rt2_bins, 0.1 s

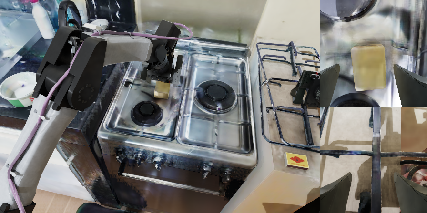R 425 -430 21, 90 -6 -43, -8 -100 -2, 66. L 514 26 -26, 57 -10 -82, -18 -98 0, 83. Camera -80 8 548, 64 3 -77, 3 -100 -1

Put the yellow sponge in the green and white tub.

0 128 128 129 128 127 128 63 128 128 128 128 128 128 9
